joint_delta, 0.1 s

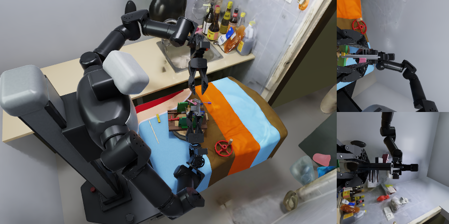R joints -38 -47 90 -89 -76 -65 39, 394 -41 270, 32 80 51, 95 -30 -13, 17. L joints 81 135 92 -94 68 27 -66, 421 -15 375, -32 -80 -51, -94 31 12, 33. Camera 32 -555 1146, 23 53 -82, 92 -40 0

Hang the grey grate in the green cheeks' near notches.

R500500498500501498498483 L500500500500500500500499
